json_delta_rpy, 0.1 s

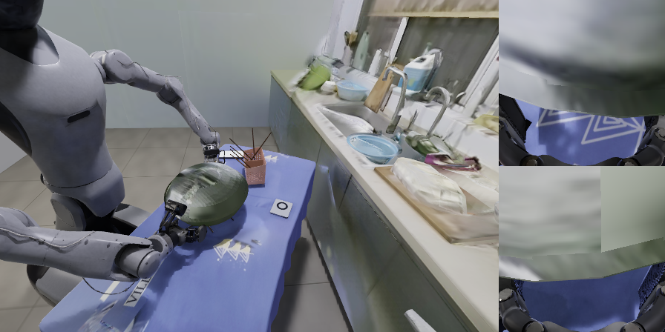R 418 53 50, 1 92 -40, 100 0 3, 121. L 341 323 53, 49 -77 -41, -85 -53 -3, 121. Camera 829 -367 706, -32 76 -57, 92 39 0

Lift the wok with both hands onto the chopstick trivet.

{"right": {"position": {"x": -0.8, "y": -0.2, "z": -3.1}, "rotation": {"roll": 0.2, "pitch": 0.1, "yaw": 0.1}}, "left": {"position": {"x": -0.7, "y": -0.4, "z": -3.0}, "rotation": {"roll": -0.3, "pitch": 0.0, "yaw": 0.0}}}
